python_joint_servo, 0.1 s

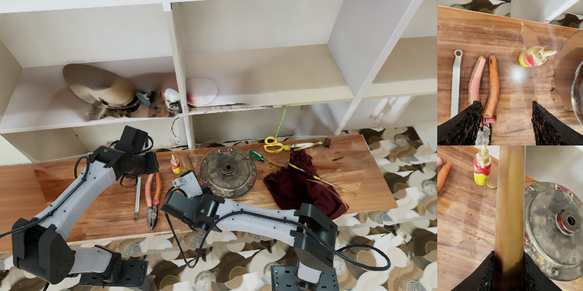R joints 73 100 78 -42 41 30, 227 39 153, 72 10 -68, 41 -86 30, 24. L joints -18 78 65 -51 -1 -31, 311 211 157, 42 -12 -90, 17 -96 21, 49. Camera -128 -43 963, 55 2 -83, 4 -100 -1
right.servo_j([1.266, 1.750, 1.355, -0.736, 0.717, 0.520])
right.gripper.move(0.024)
left.servo_j([-0.313, 1.369, 1.142, -0.885, -0.015, -0.544])
left.gripper.move(0.049)

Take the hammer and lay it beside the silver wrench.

right.gripper.move(0.000)
left.servo_j([-0.356, 1.596, 1.545, -1.289, 0.224, -0.756])
left.gripper.move(0.055)
